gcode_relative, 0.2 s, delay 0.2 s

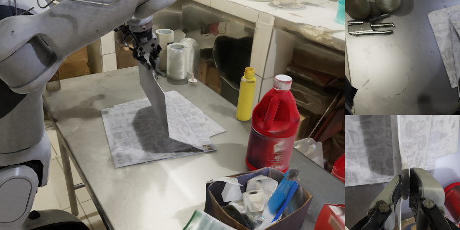R 414 -17 248, 25 11 -96, 95 -21 23, 9. L 455 351 284, 78 -21 -59, -26 -96 -1, 120. Camera -80 -952 703, 45 73 -52, 85 -52 2

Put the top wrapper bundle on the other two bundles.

T1 G91 G1 X-11.9 Y2.5 Z-12.3 A0.3 B0.7 C0.3 S0.0
